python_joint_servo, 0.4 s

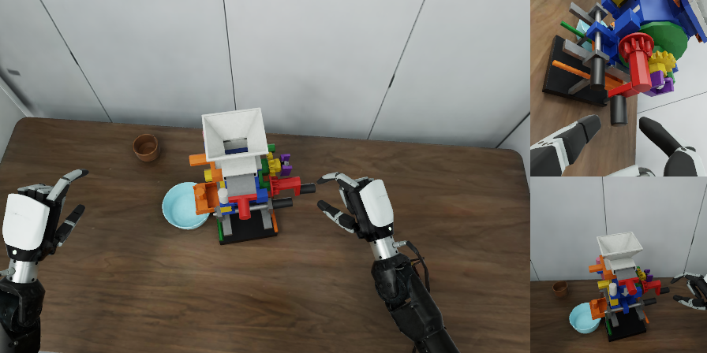R joints -21 -40 29 -4 -11 -5 -17, 476 -143 177, 35 81 -47, 69 11 72, 36, tips -6 128 181, -7 182 178, -16 123 108, -30 128 112, -51 130 118. L joints 2 33 20 -27 37 -8 -6, 405 321 247, 67 -45 -59, 54 -24 80, 73, tips 53 115 170, 50 208 163, 39 129 100, 54 131 101, 76 130 103. Camera 102 -56 1005, 44 4 -90, 8 -100 0
right.servo_j([-0.366, -0.691, 0.514, -0.078, -0.198, -0.082, -0.292])
right.gripper.move(0.036)
right.move_thumb(-0.006, 0.128, 0.181)
right.move_index(-0.007, 0.182, 0.178)
right.move_middle(-0.016, 0.123, 0.108)
right.move_ring(-0.030, 0.128, 0.112)
right.move_little(-0.051, 0.130, 0.118)
left.servo_j([0.034, 0.570, 0.351, -0.474, 0.650, -0.145, -0.107])
left.gripper.move(0.073)
left.move_thumb(0.053, 0.115, 0.170)
left.move_index(0.050, 0.208, 0.163)
left.move_middle(0.039, 0.129, 0.100)
left.move_ring(0.054, 0.131, 0.101)
left.move_little(0.076, 0.130, 0.103)

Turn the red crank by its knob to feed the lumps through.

right.servo_j([-0.366, -0.680, 0.513, -0.064, -0.184, -0.071, -0.298])
right.gripper.move(0.037)
right.move_thumb(-0.005, 0.128, 0.181)
left.gripper.move(0.079)
left.move_index(0.049, 0.207, 0.163)
